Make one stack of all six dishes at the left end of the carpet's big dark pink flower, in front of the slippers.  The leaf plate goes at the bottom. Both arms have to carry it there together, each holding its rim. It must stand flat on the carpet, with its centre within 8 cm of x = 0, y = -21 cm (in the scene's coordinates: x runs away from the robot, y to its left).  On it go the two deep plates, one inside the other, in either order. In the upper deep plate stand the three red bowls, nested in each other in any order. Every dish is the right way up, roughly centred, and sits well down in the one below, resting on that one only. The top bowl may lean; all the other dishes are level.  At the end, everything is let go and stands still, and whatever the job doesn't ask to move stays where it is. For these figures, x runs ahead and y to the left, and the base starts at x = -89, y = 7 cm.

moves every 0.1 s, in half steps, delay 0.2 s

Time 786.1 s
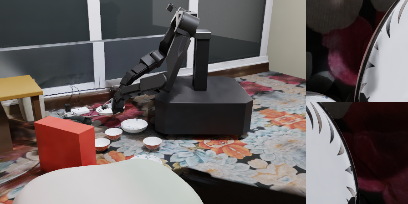C520 R436692769464580452535559573003e502617840 L436693728471582550464442573004e512620674

R500510514 L498510516
R500520530498502502497 L498520532498502502496
R501538556 L499538554496502500496
R505554574502504500498 L501548572496502498495
R509566564 L505560562
R510570546504504500498 L506564544498502496495
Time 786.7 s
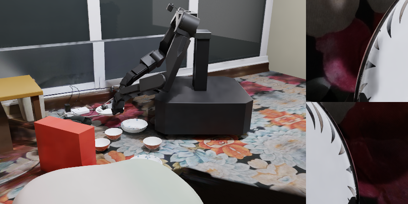C520 R435697777462578450533562571003e502617841 L434698736468582548466443575005e509621680

R512572522 L506568520496502496495
R514576506504504498498 L508568502494502496495
R516568486504504496498 L510562484492498494495
R516556482504502494498 L512550482494498494495
R512540486 L508536484496498494495
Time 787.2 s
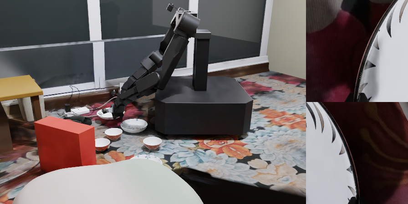C520 R435709784459577451533562571003e503618839 L434710743469582548469443576005e503622692

R508530484 L504526484496496496495
R502518482 L500516484
R502510480 L500508486
R502508482 L498506486
R502508482 L498506486
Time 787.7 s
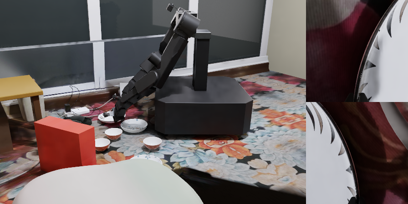C520 R436713785460578452534561571003e502619834 L435714743470582548468444576005e501622695

R502508482 L498506486
R502506480 L498506486
R502506480 L498506486
R502506484 L498504488
R502506484 L498504490
R502506484 L500504490
R502504486 L500504492
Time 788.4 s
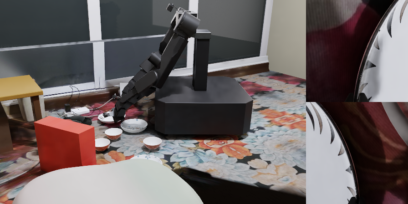C520 R436713784460578452535561571003e502619834 L435714743470583548467444576005e501621695

R502504486 L500502492
R502504486 L500504492
R502504486 L498502492
R502504486 L500502492
R502504486 L498502492
R502504486 L498502492
R502504486 L498502492
R502506488500500500515 L500504494498500498514
R502506492500500500515 L500504498498500498507
R506504496500498498518 L498500502500498500511
R516510498500500496509 L494492512504500502505
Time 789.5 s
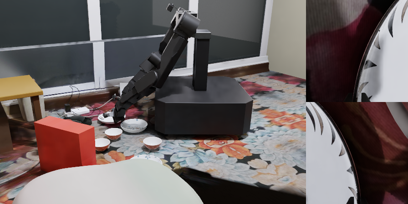C520 R434712784459578452534562571017e502619833 L436716740471585545466447578014e501621695

R526502508500500496505 L500478508
R532490516 L504466502
R520456532498494494500 L508430494506504506500
R507436568504492490500 L520406492508504504500
R483416580504492492500 L532392478510512508500
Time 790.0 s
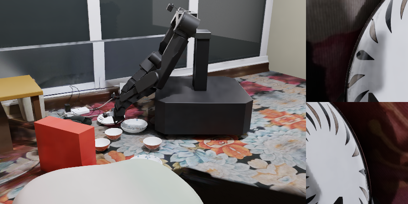C520 R436705779464578449533562572023e501617838 L438710735474587541463451579018e506621685

R467402566502490494500 L546398459510520506500
R463398554504490496500 L565420427504522502509
R471404556504490494500 L577436415502524500509
R475412562504490490500 L585442417502526498510
R471414568506490490500 L585442419502526498506
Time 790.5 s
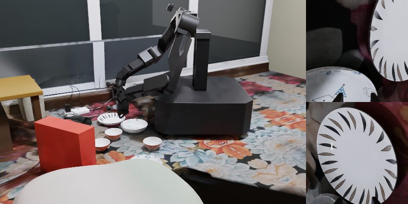C520 R428678784475580445528561575023e496607850 L452692715482588545475452584027e520615660

R477434564506494494505 L585448423502526498508
R485458558506500496505 L587458421500526496505
R507496554506502492500 L562510463502518496500
R513516552506504494500 L534558506502510498500
R511520550506506496500 L518572540506504498500
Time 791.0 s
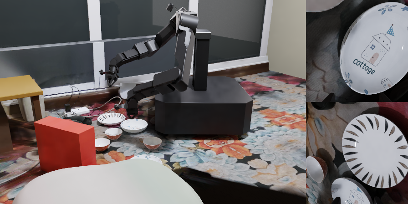C520 R422663786481580443524560577027e491598855 L469685694492589544489455589035e530605644

R510520550506506494500 L518560542506502496500
R510520552506506494500 L508528520
R510520552506506496500 L506510512
R508520552504506496500 L504500514
R510520552504506494500 L502498516
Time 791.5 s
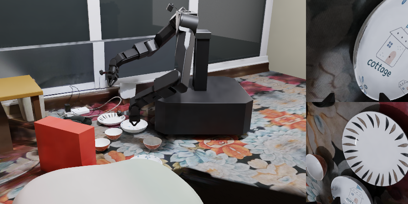C520 R422663786482580443523560577027e490598854 L471697697493589545489455589035e530608647

R510522554506506494500 L502498514
R508520554506506494500 L502498514
R508522554506508496500 L502498514
R508520554506508496500 L502498514
R510522554506506494500 L502498514
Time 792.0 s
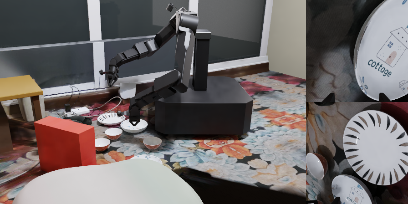C520 R422663786481580443523560577027e490598854 L471697697493589545490455589035e530608647

R510520552506506494500 L502498514
R508522554506506494500 L502500510
R508520552506506496500 L502500508
R508520552506508496500 L502500506
R508520554506506496500 L502500506
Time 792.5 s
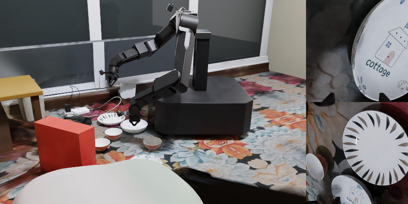C520 R422663786482580443523560577027e490598854 L471697698493589545490454588035e530608647

R510520552506506494500 L502500506
R510520554506506494500 L502500506
R508520552506506496500 L502500506
R508520552506506496500 L502500506
R508520552506506496500 L502500504
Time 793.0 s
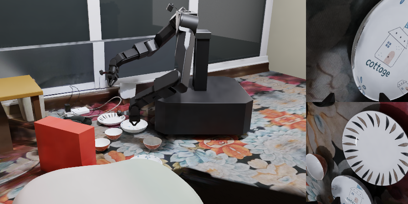C520 R422663786482580443523559577027e490598854 L471696698493589545490454588035e530608647

R508520552506506496500
R508520554506506494500
R500500500500500500500 L500500500 B500500500
hold
R504504504
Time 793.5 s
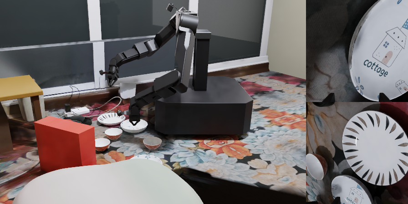C520 R421662786481580443523560577027e490597854 L471696699493589546490454588035e530608647

R512514506
R514516506
R514516506
R512514506 L500516508
R510514508 L502534516
R512514508 L504558524
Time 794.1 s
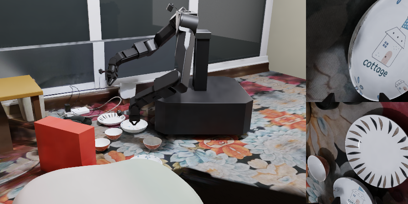C520 R421661786480580443522560577027e489597854 L471696700493588546491453588035e530610649

R510514508 L504574520
R510514508 L500570510496496496500
R510514508 L492560502496496498500
R510514508 L484540492494496500500
R510514508 L490532490494498498500
